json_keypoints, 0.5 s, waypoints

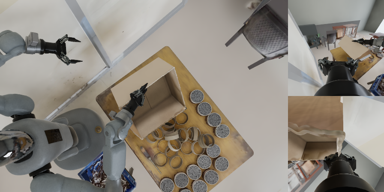R 661 66 362, 77 56 -30, -19 66 73, 5. L 417 329 440, 78 -20 -59, -25 -97 0, 101. Camera 576 -119 1391, 5 13 -99, 93 -37 0
{"right": {"points": [568.3, -1.1, 398.3, 663.2, 57.8, 352.6, 658.5, 74.3, 371.0]}, "left": {"points": [323.3, 353.7, 511.0, 401.6, 270.7, 440.0, 432.0, 387.9, 439.8]}}

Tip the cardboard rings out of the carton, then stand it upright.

{"right": {"points": [535.7, 66.2, 342.2, 632.0, 113.2, 287.4, 626.6, 130.3, 296.2]}}
